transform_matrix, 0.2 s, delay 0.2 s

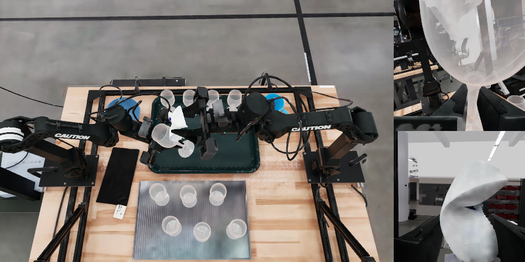R -10 63 464, -12 96 25, 99 12 2, 40. L -5 62 312, -38 -92 11, -91 36 -18, 8. Camera -302 4 1047, 42 1 -91, -1 -100 -1
right matrix: 0.006 0.993 -0.117 -0.010 -0.247 0.115 0.962 0.063 0.969 0.024 0.246 0.464; gripper: 0.040
left matrix: -0.129 -0.915 -0.383 -0.005 0.170 0.360 -0.917 0.062 0.977 -0.183 0.109 0.312; gripper: 0.008

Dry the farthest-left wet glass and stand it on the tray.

right matrix: 0.006 0.993 -0.117 -0.010 -0.248 0.115 0.962 0.063 0.969 0.023 0.247 0.465; gripper: 0.035
left matrix: -0.197 -0.815 -0.544 -0.006 0.204 0.509 -0.836 0.062 0.959 -0.276 0.066 0.311; gripper: 0.000
